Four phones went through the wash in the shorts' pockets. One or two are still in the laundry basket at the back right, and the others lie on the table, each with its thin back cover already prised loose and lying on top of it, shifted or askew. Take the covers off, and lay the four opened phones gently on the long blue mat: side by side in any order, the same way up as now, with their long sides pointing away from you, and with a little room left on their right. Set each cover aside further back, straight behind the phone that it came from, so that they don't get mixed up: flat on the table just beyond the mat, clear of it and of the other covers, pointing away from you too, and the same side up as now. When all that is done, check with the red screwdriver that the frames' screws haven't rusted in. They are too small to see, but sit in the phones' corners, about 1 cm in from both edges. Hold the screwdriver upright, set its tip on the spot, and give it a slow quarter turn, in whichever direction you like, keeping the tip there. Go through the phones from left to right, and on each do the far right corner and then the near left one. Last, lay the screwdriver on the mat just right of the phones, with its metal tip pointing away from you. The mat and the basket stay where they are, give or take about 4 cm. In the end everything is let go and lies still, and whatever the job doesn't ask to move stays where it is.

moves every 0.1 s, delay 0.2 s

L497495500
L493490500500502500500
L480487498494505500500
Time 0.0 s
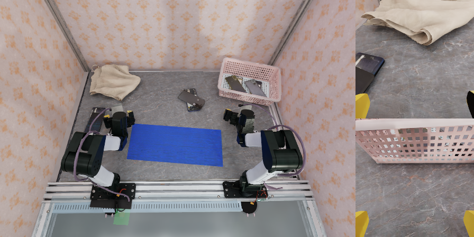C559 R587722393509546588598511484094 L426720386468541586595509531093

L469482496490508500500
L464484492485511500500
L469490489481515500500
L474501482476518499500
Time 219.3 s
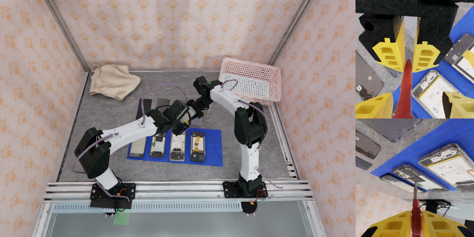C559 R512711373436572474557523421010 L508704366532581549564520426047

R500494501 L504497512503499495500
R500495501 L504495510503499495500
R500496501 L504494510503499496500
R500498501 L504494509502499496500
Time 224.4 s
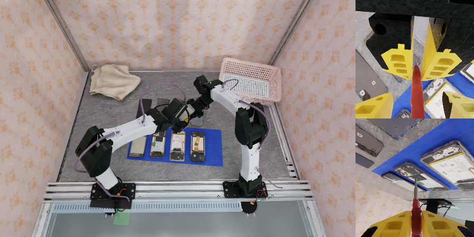C559 R512710373435572475557524421010 L508704370534579552565520427047

L502497501
L502497501
L502497501
L502497501
L502497501
L502497501500500499460
L502497501500500499460
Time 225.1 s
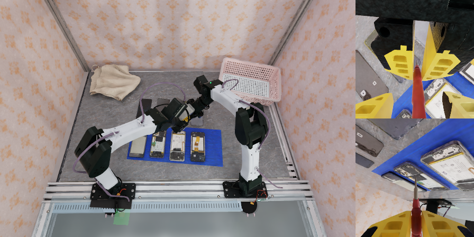C559 R512710373435572475557524421010 L508703370534578552565520427047

L501498501500500499473
L500499501500500500487
L500499501500500500488
L500499501500500500488
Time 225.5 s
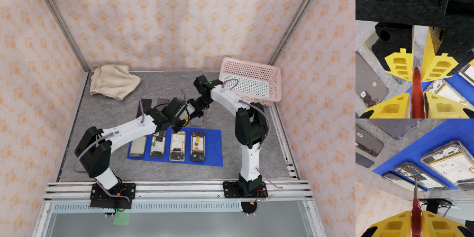C559 R512710373435572475557524421010 L508703370534578552565520427014

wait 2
R500500500500500500537
R500501499500500500537
R500501499500500500526
L499502499
L499503498
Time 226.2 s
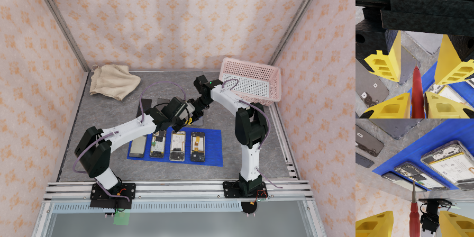C559 R512710373435572475557524421045 L508702370535578552565520427014

L499503499
R504494505501500501500 L499503499
R509487511503500501500 L499504498
R520481516 L499503498
R531479518 L499503499
R538484506503497497500 L492498500497494499490
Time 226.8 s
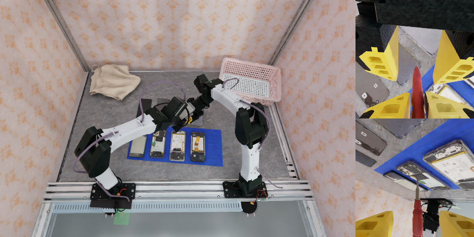C559 R513706376434572478556528422045 L508702370535578552565520427014

R538490492505495494500 L485492501495488497490
R539501480509490490500 L476488502492481495490
R543504477515488486500 L469487500489477494490
R547509479518487483500 L465493498487475495490
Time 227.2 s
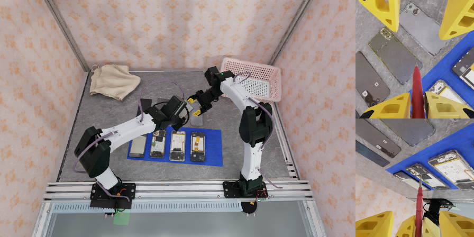C559 R523700379434574483557533424045 L506699372534577553571516432014

R551515484519487480500 L463501495484474497490
R552518488520487479500 L462509492482474498490
R552519490521486479500 L462513491481474499490
R552518492523485479500 L463515489481475499490
